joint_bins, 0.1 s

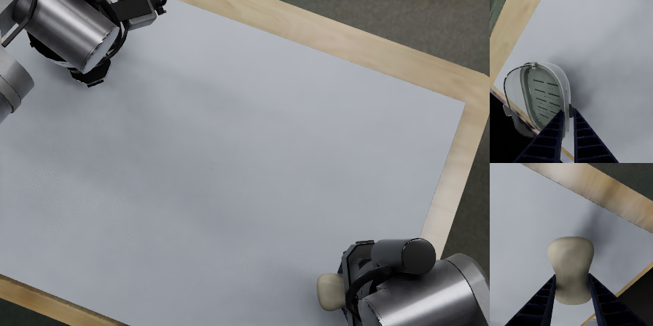R joints -14 -24 37 -111 -27 88 19, 232 -90 90, 5 12 -99, -89 -45 -10, 44. L joints -32 40 -24 -66 35 70 120, 423 379 78, 19 12 -97, -70 -68 -22, 16. Camera 160 29 1125, 18 7 -98, 36 -93 0

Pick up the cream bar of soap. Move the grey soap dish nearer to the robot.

131 125 126 126 126 124 126 75 130 127 128 124 126 130 124 0
